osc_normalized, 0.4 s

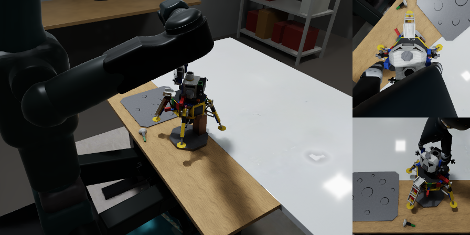R 463 -37 297, 0 1 -100, 71 71 1, 80, tips -23 25 213, -17 120 209, -28 67 143, -46 80 131, -69 90 130. L 243 194 260, 67 -37 64, 73 47 -49, 67, tips 2 47 219, -3 132 213, 16 74 153, 34 84 140, 58 94 142. Camera -34 -789 747, 42 69 -58, 85 -52 -1

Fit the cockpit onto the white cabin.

[0.001, -0.001, -0.042, 0.000, 0.000, 0.000, 0.28, 0.000, 0.000, 0.000, 0.000, 0.000, 0.000, 0.000, 0.000, 0.000, 0.000, 0.000, 0.000, 0.000, 0.000, 0.000, 0.000, 0.000, 0.000, 0.000, 0.000, 0.000, -0.51, 0.000, 0.000, 0.000, 0.000, 0.000, 0.000, 0.000, 0.000, 0.000, 0.000, 0.000, 0.000, 0.000, 0.000, 0.000]
